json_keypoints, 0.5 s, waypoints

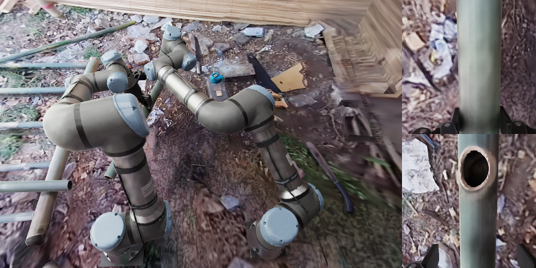R 777 165 177, 10 28 -95, -30 -90 -30, 88. L 591 235 154, -9 -29 -95, -31 -90 31, 46. Camera -196 -3 1070, 57 -3 -82, -3 -100 1
{"right": {"points": [764.8, 131.5, 291.4, 793.5, 214.1, 193.2, 760.9, 116.9, 160.7]}, "left": {"points": [602.1, 270.7, 267.8, 581.3, 205.5, 163.8, 601.6, 265.3, 143.4]}}

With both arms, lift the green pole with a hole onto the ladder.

{"right": {"points": [725.0, 101.5, 360.1, 753.7, 184.0, 261.9, 721.1, 87.0, 229.5]}, "left": {"points": [602.0, 270.6, 268.0, 587.2, 223.1, 158.0, 595.4, 247.5, 149.6]}}
